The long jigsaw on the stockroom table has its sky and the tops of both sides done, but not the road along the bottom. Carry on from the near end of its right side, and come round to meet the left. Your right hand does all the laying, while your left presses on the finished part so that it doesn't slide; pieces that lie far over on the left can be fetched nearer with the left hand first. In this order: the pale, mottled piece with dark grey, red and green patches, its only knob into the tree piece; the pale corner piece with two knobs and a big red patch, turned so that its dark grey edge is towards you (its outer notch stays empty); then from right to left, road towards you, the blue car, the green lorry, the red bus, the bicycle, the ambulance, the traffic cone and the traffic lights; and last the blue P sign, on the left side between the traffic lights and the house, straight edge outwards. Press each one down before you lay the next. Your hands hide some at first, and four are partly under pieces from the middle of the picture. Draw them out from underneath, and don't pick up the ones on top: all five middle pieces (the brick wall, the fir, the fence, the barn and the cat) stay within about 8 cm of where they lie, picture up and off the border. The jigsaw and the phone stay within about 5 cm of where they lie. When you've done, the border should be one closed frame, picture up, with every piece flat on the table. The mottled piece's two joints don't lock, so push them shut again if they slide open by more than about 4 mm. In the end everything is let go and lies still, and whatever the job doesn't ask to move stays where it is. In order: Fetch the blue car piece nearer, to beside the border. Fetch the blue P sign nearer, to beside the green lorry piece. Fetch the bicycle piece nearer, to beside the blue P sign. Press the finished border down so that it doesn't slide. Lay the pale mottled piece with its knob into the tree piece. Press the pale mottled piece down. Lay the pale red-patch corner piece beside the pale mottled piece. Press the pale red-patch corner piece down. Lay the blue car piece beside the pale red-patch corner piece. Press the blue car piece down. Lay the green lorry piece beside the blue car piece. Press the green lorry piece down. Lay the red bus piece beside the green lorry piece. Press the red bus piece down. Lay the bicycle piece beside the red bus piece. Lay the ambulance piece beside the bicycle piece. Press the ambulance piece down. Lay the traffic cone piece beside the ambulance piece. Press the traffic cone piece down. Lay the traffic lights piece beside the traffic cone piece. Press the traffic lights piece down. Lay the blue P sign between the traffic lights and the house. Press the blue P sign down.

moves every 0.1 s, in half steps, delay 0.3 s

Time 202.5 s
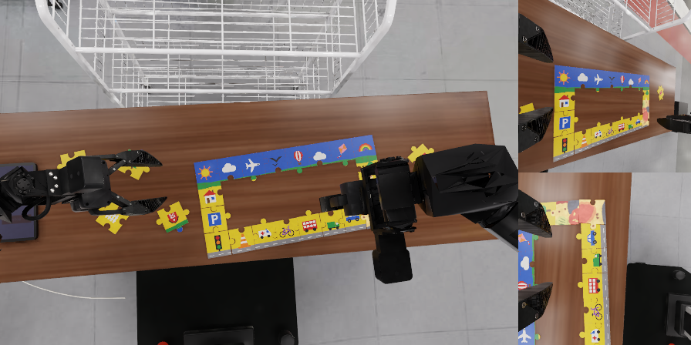C581 R560694261504600500401504486059e618604217 L473695271576564511516499401060e375621200

hold
hold
hold
hold
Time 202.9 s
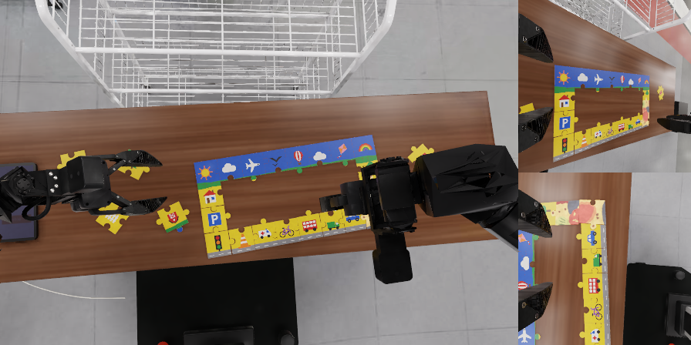C581 R560693261504600500401504486059e618604217 L473695271576564511516499401060e375621200

hold
hold
hold
hold
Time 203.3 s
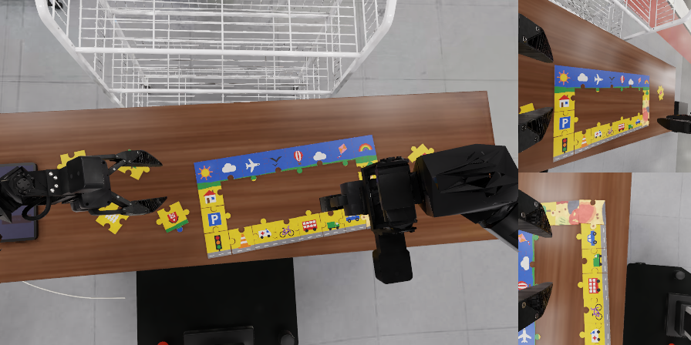C581 R560693261504600500401504486059e618604217 L473695271576564511516499401060e375621200

done
